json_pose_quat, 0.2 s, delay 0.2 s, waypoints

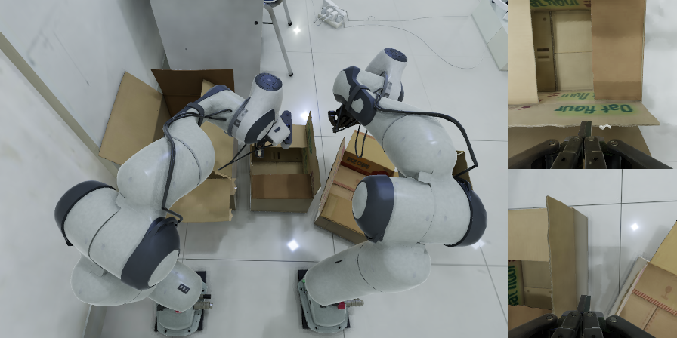R 517 -316 295, 1 18 -98, -4 -98 -18, 0. L 417 -22 301, 3 4 -100, -100 3 -3, 1. Camera -116 20 1165, 47 -3 -88, -2 -100 2
{"right": {"position": [0.517, -0.316, 0.295], "rotation": [0.092, -0.996, 0.022, -0.005], "gripper": 0.000}, "left": {"position": [0.417, -0.022, 0.301], "rotation": [0.025, -0.696, 0.718, 0.004], "gripper": 0.001}}

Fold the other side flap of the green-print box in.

{"right": {"position": [0.547, -0.301, 0.280], "rotation": [0.086, -0.996, 0.022, 0.000]}, "left": {"position": [0.424, 0.012, 0.297], "rotation": [0.050, -0.690, 0.722, -0.001], "gripper": 0.000}}
